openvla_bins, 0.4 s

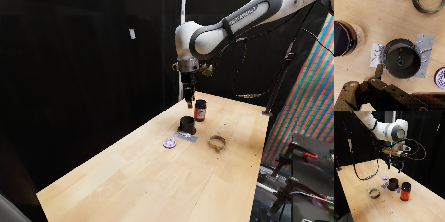R 123 -33 681, 15 88 45, -28 47 -84, 87. Camera 469, -1 -87 -49

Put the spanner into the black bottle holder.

128 128 128 128 128 128 255
